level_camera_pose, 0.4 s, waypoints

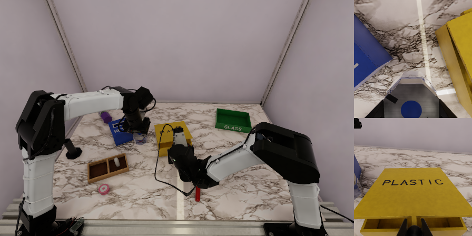R 10 545 476, -20 24 95, 98 -1 21, 16. L -160 551 541, 2 96 27, 99 2 -15, 58. Camera 643, 1 65 76, 100 -2 0
R503636369480524595598499521016 L460638385502596527599502485058

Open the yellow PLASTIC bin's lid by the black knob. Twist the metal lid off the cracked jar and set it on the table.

R501616378480520596598500521000 L460626387505594533599500486016
